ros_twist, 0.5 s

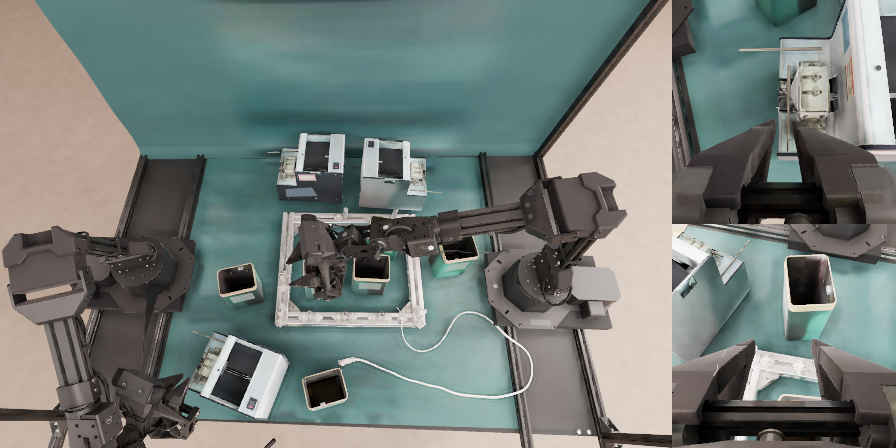R -47 97 214, -15 79 -59, 98 20 2, 42. L -253 305 132, 69 -24 -69, -30 -95 3, 11. Camera -315 4 979, 45 1 -89, 4 -100 1

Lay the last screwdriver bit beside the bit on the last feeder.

right_twist: {linear: {x: -0.001, y: 0.000, z: 0.001}, angular: {x: 0.00, y: 0.00, z: 0.00}}
right_gripper: {position: 0.042}
left_twist: {linear: {x: -0.013, y: -0.006, z: 0.015}, angular: {x: -0.04, y: 0.21, z: -0.05}}
left_gripper: {position: 0.042}
